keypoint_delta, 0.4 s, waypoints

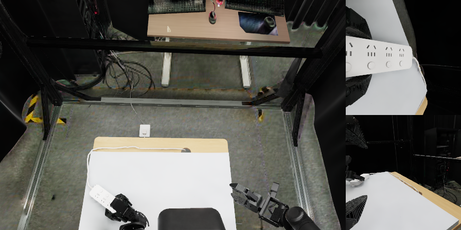R 269 1275 321, -79 31 53, 23 95 -21, 95. L -305 1484 292, -65 62 43, 55 0 83, 69. Camera 1494, 1 87 49, 100 -1 0

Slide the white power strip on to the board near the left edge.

R500500500501504499499496501 L499500500513500521485498478
